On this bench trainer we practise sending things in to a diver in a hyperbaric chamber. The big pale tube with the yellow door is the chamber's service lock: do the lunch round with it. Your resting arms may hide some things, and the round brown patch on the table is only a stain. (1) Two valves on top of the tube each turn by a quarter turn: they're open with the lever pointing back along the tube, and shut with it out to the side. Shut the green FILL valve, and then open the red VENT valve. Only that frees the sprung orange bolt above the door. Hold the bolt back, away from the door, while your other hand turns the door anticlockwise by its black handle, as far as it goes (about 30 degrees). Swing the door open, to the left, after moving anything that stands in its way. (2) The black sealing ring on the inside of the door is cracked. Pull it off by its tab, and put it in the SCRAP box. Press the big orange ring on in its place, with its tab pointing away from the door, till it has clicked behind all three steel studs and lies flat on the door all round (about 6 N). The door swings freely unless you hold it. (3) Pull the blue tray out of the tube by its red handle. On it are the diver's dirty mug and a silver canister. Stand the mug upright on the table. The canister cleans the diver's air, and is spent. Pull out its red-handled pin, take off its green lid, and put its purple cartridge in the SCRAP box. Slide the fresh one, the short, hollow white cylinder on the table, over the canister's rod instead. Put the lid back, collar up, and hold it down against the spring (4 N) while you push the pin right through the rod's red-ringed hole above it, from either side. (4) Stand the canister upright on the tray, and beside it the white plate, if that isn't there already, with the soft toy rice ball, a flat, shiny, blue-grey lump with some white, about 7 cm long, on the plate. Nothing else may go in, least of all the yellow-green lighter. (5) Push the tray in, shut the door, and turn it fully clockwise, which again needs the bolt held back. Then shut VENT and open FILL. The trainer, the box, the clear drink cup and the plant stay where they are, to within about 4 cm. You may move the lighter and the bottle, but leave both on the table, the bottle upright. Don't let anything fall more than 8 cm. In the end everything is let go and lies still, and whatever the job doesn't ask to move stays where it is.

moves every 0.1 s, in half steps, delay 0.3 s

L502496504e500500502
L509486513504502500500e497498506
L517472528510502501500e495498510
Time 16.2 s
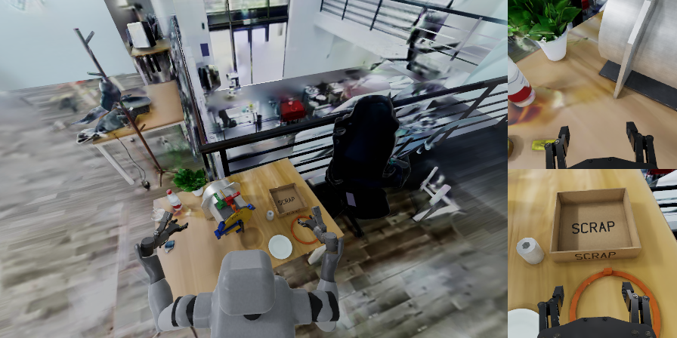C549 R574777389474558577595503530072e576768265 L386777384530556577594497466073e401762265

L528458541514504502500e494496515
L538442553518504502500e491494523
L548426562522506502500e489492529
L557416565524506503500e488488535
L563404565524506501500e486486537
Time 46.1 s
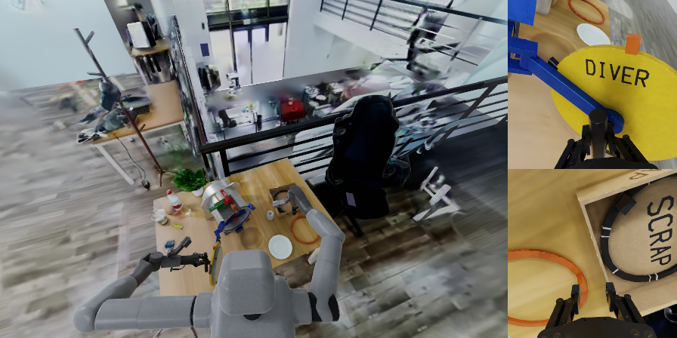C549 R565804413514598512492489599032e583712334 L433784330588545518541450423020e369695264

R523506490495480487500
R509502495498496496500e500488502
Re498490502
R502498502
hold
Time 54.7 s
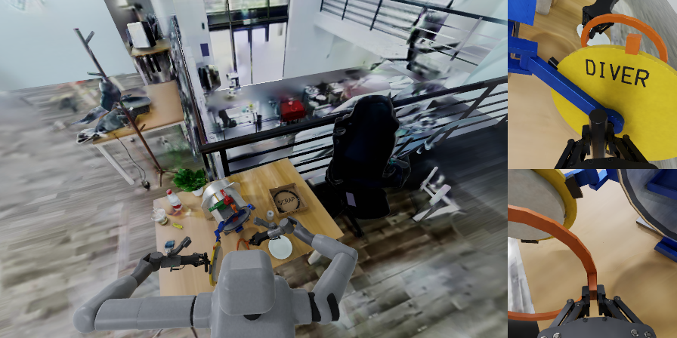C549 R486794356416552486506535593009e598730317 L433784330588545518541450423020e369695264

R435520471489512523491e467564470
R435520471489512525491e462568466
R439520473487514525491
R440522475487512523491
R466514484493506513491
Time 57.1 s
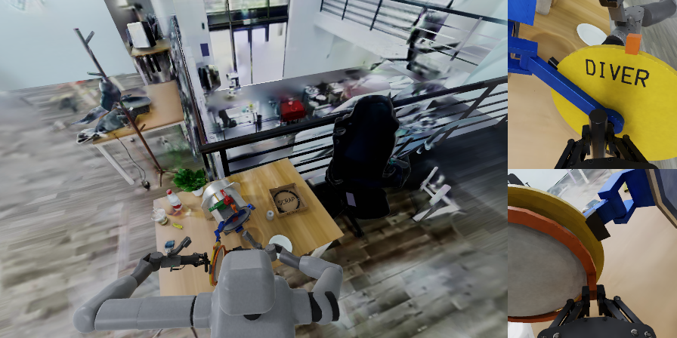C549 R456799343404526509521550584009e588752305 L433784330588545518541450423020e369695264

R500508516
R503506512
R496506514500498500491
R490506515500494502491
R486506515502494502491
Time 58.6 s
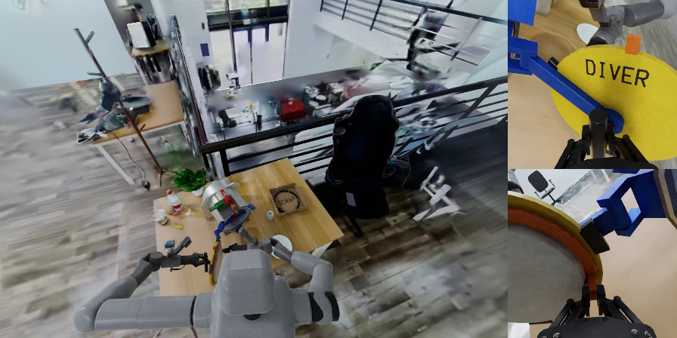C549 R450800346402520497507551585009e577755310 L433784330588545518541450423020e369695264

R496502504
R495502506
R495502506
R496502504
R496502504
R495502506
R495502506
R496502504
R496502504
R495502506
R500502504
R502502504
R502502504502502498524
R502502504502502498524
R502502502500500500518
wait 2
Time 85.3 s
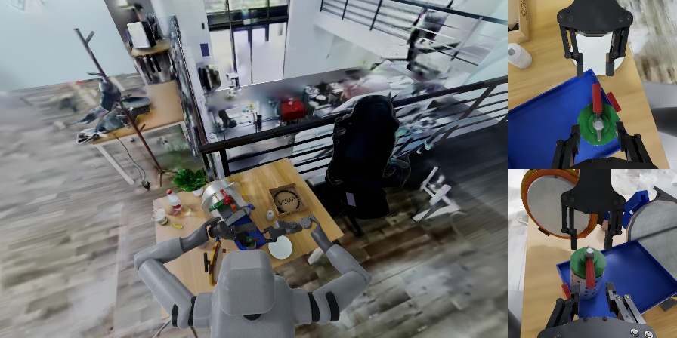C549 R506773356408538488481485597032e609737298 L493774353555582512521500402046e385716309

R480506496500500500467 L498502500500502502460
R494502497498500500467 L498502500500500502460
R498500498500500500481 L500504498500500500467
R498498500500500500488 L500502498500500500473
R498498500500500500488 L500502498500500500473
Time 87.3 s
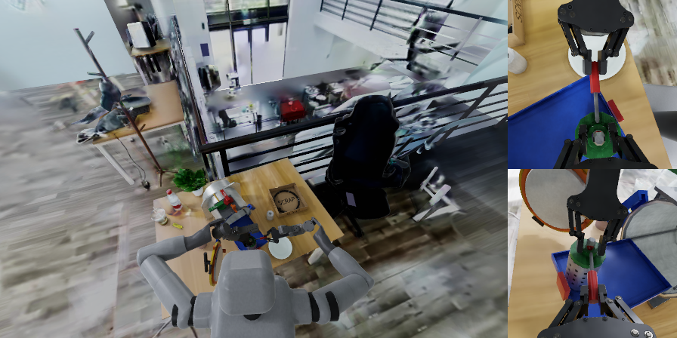C549 R510776356407536491481474595012e610737295 L496778353557581512520500402028e387714312

L496504500
L496506500
L496506500
L498504500
L496504500
L496504500
L496504500
R490496519496504498490 L496492500
R480492538494510497490 L496480500
R467492545492510495490 L500468500
R459500544489508493490 L504462498
R450508533489506491490 L510456497
R449514525489504489490 L506458499e499466506
R448524518487502489490 L494452497e492458497
R446530516487502491490 L482450500
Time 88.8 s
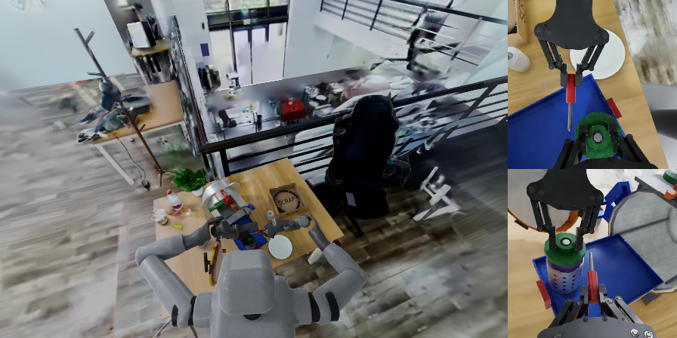C549 R504776365409541495487483598012e605739301 L495773353556582511521500402028e386712312

R450538517489500493490 L443468490
R454540517490500495490 L407486482
R455548523490502497490 L411498484
R455554527490502499490 L435498485
R470550521494502501490 L469498491
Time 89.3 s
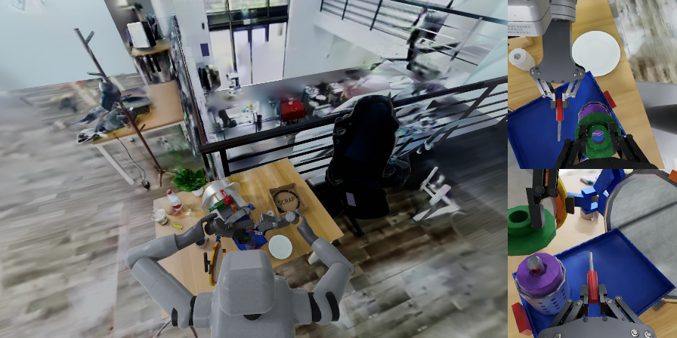C549 R491784370412548493489494599012e595743310 L487764351556582511520500402028e382705307

R483544510 L492498497
R493536505 L504498498
R496530498 L504498498
R498516498498500500516 L504498498e502490502
R498508498498500500516 L504498498e502490502
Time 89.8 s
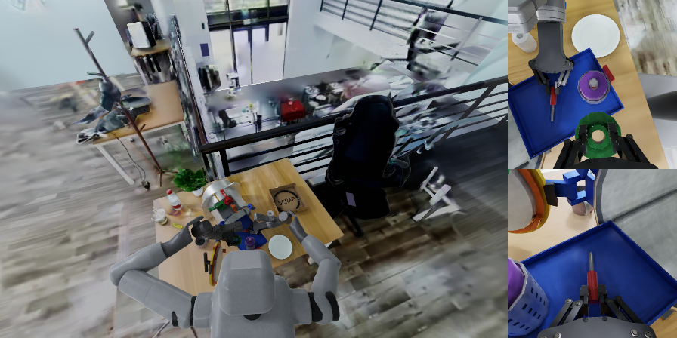C549 R484796375412547492490499600012e584746315 L476764349556582512521500402028e375703295

R496502498498498500513
R496502498
hold
hold
hold
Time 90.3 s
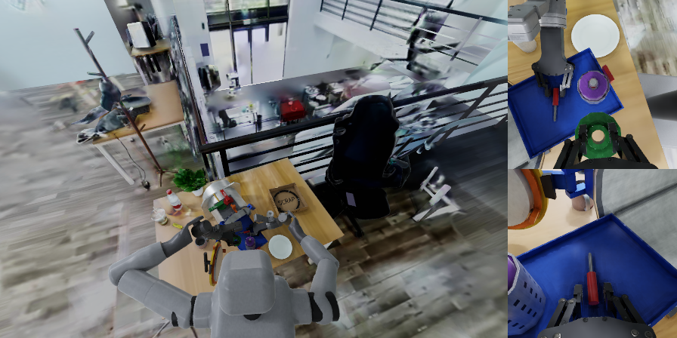C549 R484799375412547491490500600027e583747315 L476764349556582512520500402028e375702295

hold
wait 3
R502472500
R506444501
R527438507500504496511
R547450509499508492511
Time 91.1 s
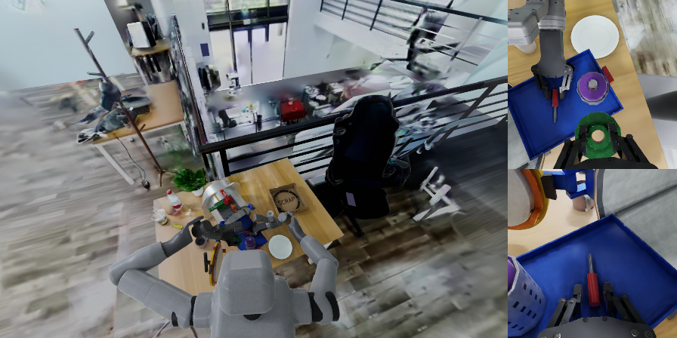C549 R484798375412547491490501599027e583747315 L476763349556582511520500402028e375702295

R555454498501510490517
R552454488503508492512
R545456471507506495517
R540458462508506497512
R532462449508506501515
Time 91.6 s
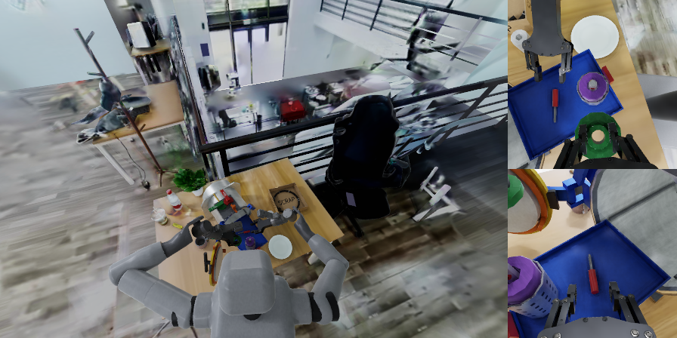C549 R492785375415552495495502600044e593742312 L476763349556582511520500402028e375702295

R524468446508506501509
R513478437503506506506
R505482434501508510500
R495500435494508513500
R484508440490506517500
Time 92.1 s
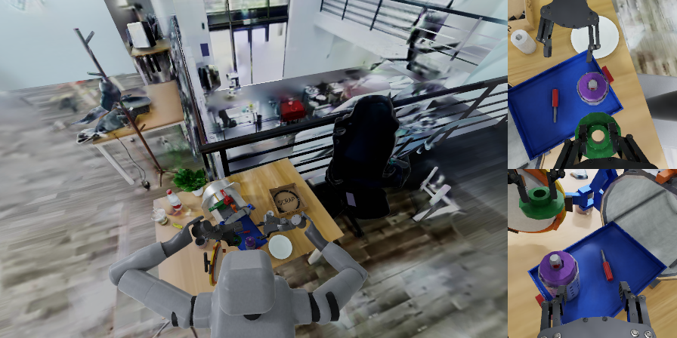C549 R500776366415553502500496600065e606737302 L476763349556582511520500402028e375702295

R492510465491504509500
R499506488
hold
hold
hold
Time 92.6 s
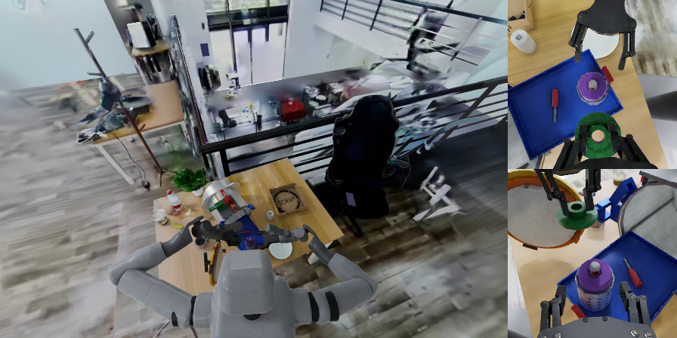C549 R498774352410543505506500600067e612736290 L476763349556582511520500402028e375702295

R481510504
R463518506
R451520505
R451520507
R472512503500500502460
R490504501500500502460
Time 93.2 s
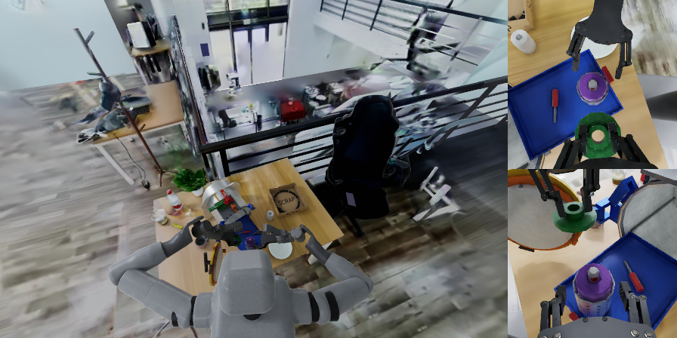C549 R494776353410543506507500600067e610739292 L476763349556582511520500402028e375702295

R500502502500500500460
R500502500500500500460
R500502500500500500460
R502502500500500500460
R502474500
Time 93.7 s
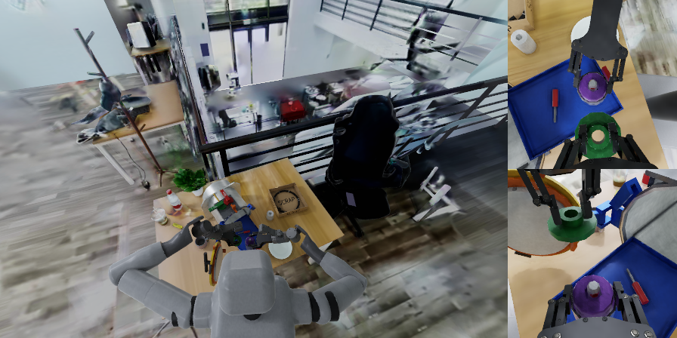C549 R489778353410542506506500600050e606742294 L476763349556582511520500402028e375702295

R500446500
R500420502
R500414502
R500418502
R500426502e499496508
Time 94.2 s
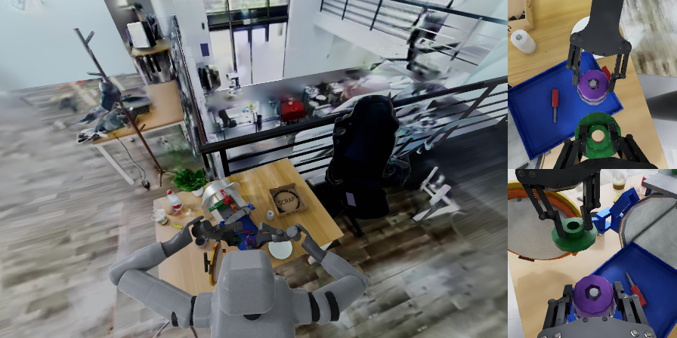C549 R489772353410542506507501600050e607741295 L476763349556582511520500402028e375702295

R502458502e498502504
R500482502
hold
hold
R513488511500504500490
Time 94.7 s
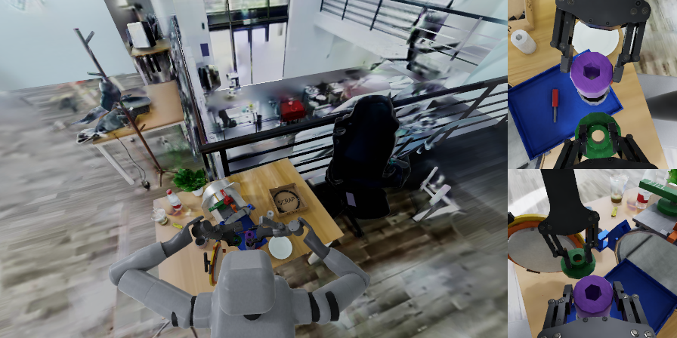C549 R489756354410542506507500600050e608738296 L476763349556582511520500402028e375702295

R526474523500508500490
R538478538500514498490
R541484547502516498490
R541500551502518500490
R540512553500518500490
R539524551498520500490
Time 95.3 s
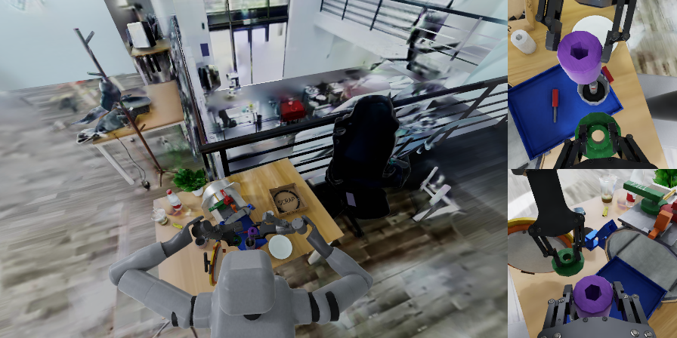C549 R494752359410543512513500599050e610736295 L476763349556582511520500402028e375702295

R538526553500520500490
R539532551500520500490
R538536555500522500490e493518487
R536538552498520500490e491522489
R535538550498520500490
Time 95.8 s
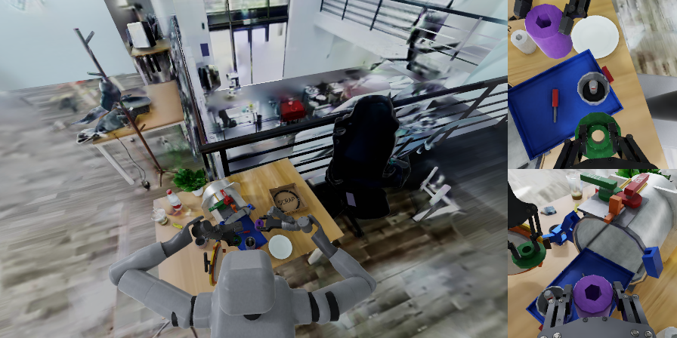C549 R503756372413542527529500596050e612736292 L476763349556582511520500402028e375702295

R536538552500520500490
R535538550500520500490
R535540550500522500490
R535540550500520500490
R536540552498520500490
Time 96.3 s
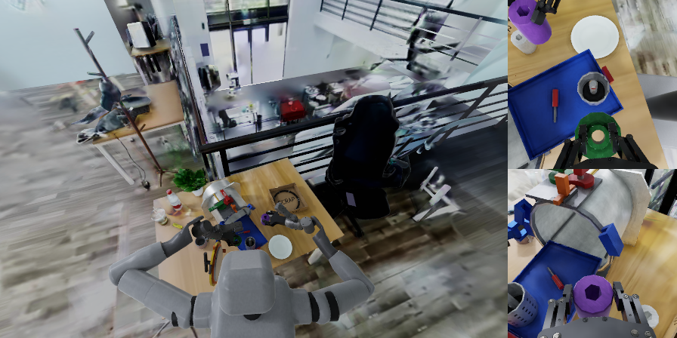C549 R513765385420543542546500589050e610739290 L476763349556582511520500402028e375702295

R538538555498522500490
R540536555500522500490
R540538555500522500490
R542536555500522500490e473528503
R542534555500522500490e471528505
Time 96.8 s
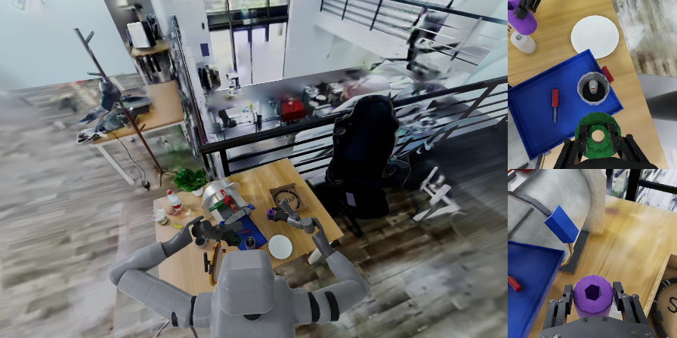C549 R522774399429543556562500578050e607744290 L476763349556582511520500402028e375702295

R544532555500522502490
R544532555500522502490
R546526557500522500490
R544522557500522500490
R546518559502522500490
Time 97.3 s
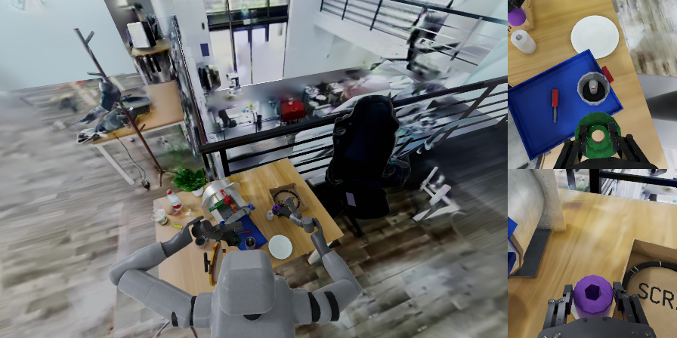C549 R533784413442543569576500564050e601749292 L476763349556582511520500402028e375702295

R546518557502522500490
R555524566500526500490
R562528575500528500490
R539542549500518500490
R514556520500508500490e464516514
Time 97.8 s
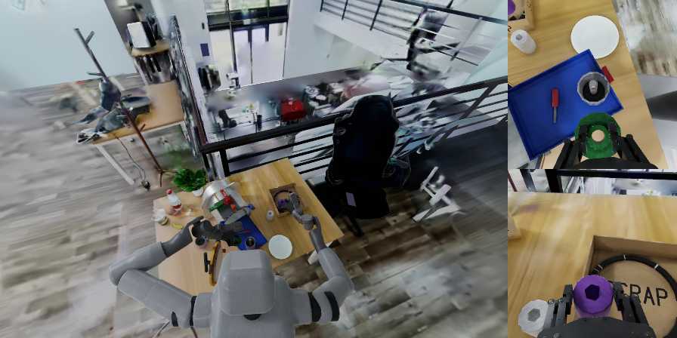C549 R545790427457543579588500548050e595752297 L476763349556582511520500402028e375702295

R502566502e467516506
R500560500
R502536498500500500516
R498512500500500500516
R498498502500500500514
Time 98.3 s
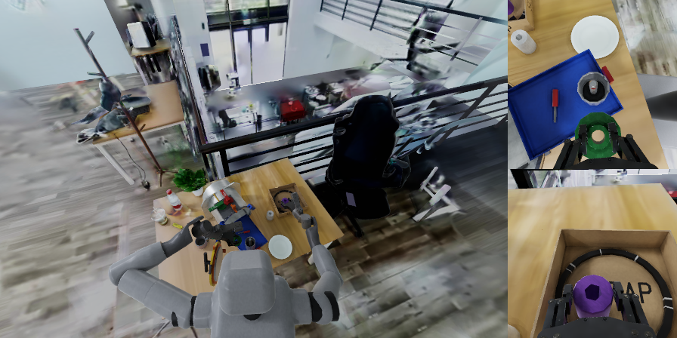C549 R552802435466543584593500538050e586755302 L476763349556582511520500402028e375702295

hold
hold
hold
hold
hold
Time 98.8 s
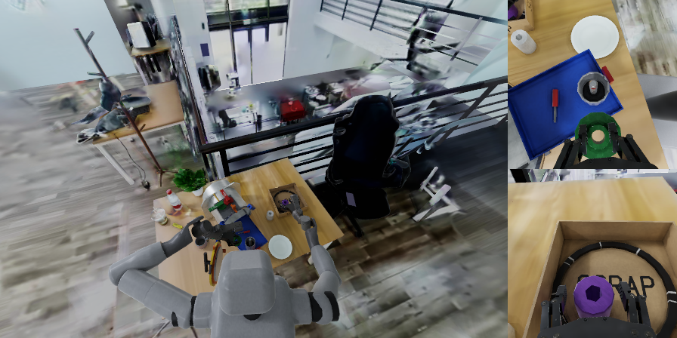C549 R552806435466543584593500538065e585755302 L476763349556582511520500402028e375702295

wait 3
R500474500
R500446500
R495438489
R485450476502502500500
R470484460500504500500
R463508452500506500500
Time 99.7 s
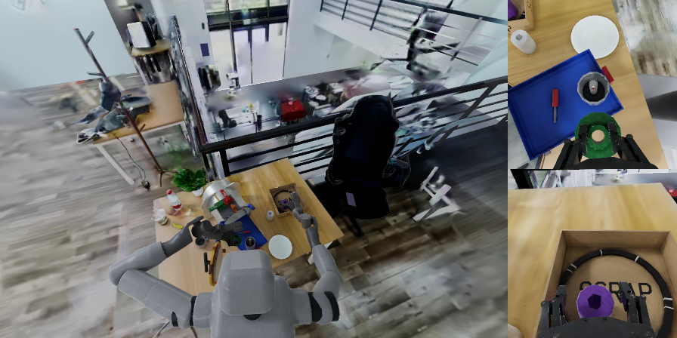C549 R551798435466543584593500538065e587755301 L476763349556582511520500402028e375702295

R460522445500506502500
R458522445500506502500
R460522447498506500500
R458520447498506500500
R456520447500506502500e473526453
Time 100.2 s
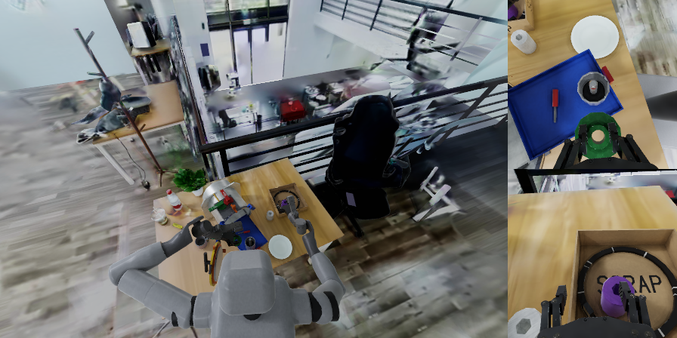C549 R544796426470542586594500533065e588759292 L476763349556582511520500402028e375702295

R454524445500504502500e469526452
R460522447498506502500
R463520450498506502500
R459520451498506502500
R461520451
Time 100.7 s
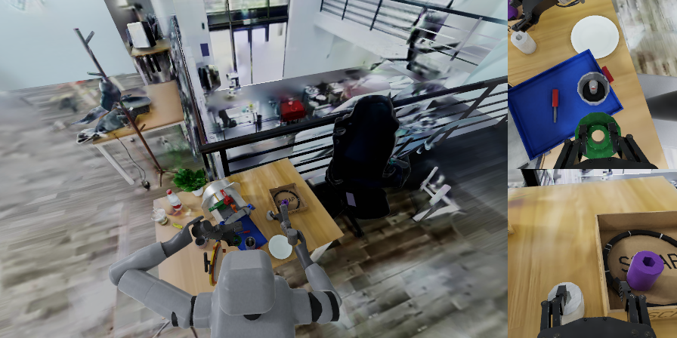C549 R533800413475542587596500527065e583765281 L476763349556582511520500402028e375702295

R475512469
R493506487
hold
hold
R502504498
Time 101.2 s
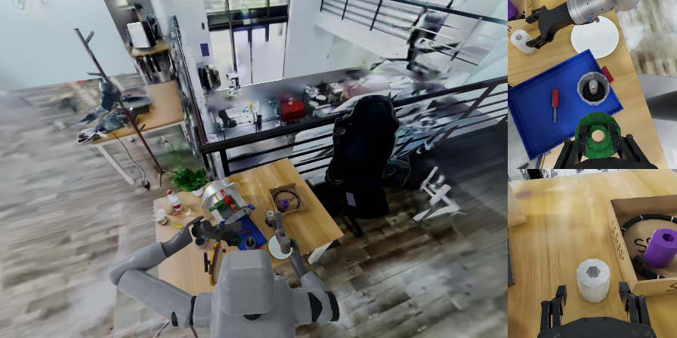C549 R526803404478543588597501524065e578767275 L476763349556582511520500402028e375702295

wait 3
R499510512500502498500
R497516526
R490514535
R490514537
R490514535
R492514535
R494506521502500500460
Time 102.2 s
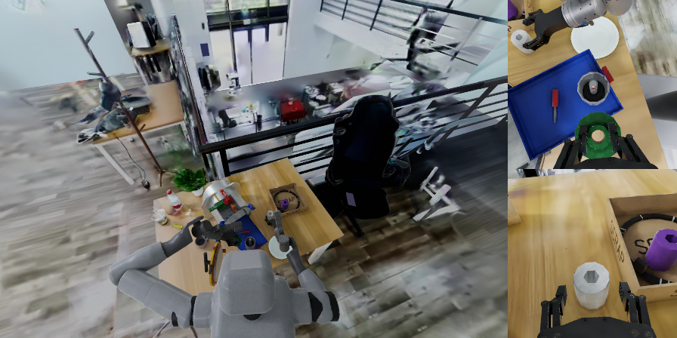C549 R525806408480543588597500523065e576768278 L476763349556582511520500402028e375702295

R495500508502500500460
R496500502500500500460
R498500500500500500460
R498500500500500500460
R498500500500500500460
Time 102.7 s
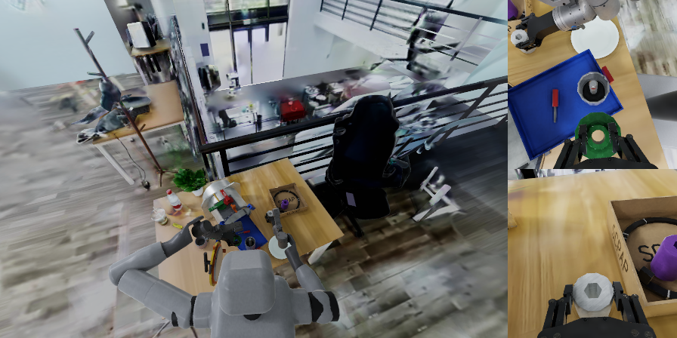C549 R524809414480542588597500523049e573768283 L476763349556582511520500402028e375702295

R498482500
R498464500
R500454502
R502454502
R502472500
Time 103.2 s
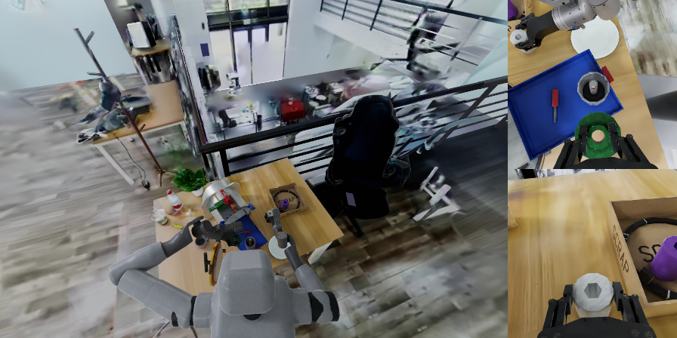C549 R524807413480543588597500523050e573768283 L476763349556582511520500402028e375702295

R502488500
hold
hold
hold
R494486479500488500490
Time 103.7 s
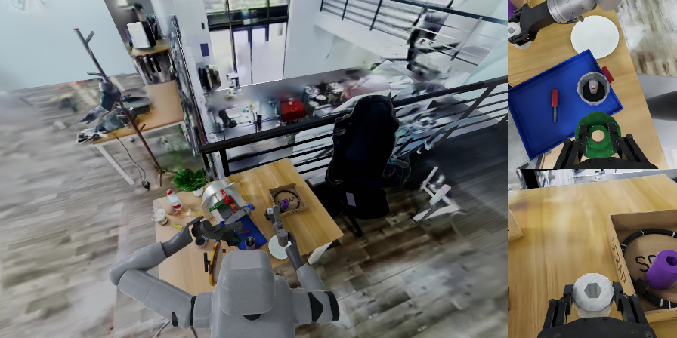C549 R524800413480542588597500523050e575767282 L476763349556582511520500402028e375702295

R485472458500476500490
R482462448500472500490
R478458443500470500490
R480454445500472500490
R479454449500472500490
R477450451502472500490
R479450453502474498490
